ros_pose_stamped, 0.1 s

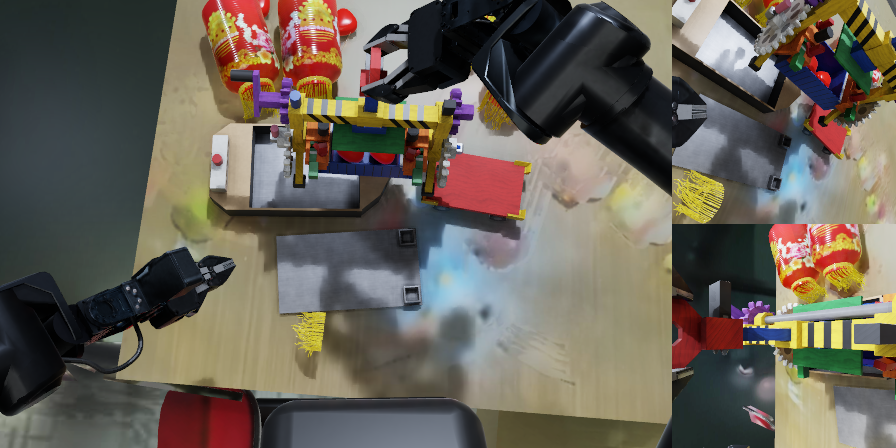R 537 -29 401, 4 70 -71, -100 6 1, 50. L 318 179 237, 42 -61 -67, -88 -46 -13, 0. Camera 155 20 1162, 24 0 -97, 0 -100 0
right_pose: {position: {x: 0.5368, y: -0.0292, z: 0.4006}, orientation: {x: -0.632, y: 0.676, z: 0.264, w: 0.273}}
right_gripper: {position: 0.0497}
left_pose: {position: {x: 0.3183, y: 0.1794, z: 0.2365}, orientation: {x: 0.770, y: -0.494, z: 0.372, w: 0.157}}
left_gripper: {position: 0.0000}

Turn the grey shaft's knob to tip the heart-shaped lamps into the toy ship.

right_pose: {position: {x: 0.5396, y: -0.0194, z: 0.3981}, orientation: {x: -0.633, y: 0.677, z: 0.261, w: 0.272}}
right_gripper: {position: 0.0068}
left_pose: {position: {x: 0.3160, y: 0.1924, z: 0.2436}, orientation: {x: 0.771, y: -0.497, z: 0.364, w: 0.162}}
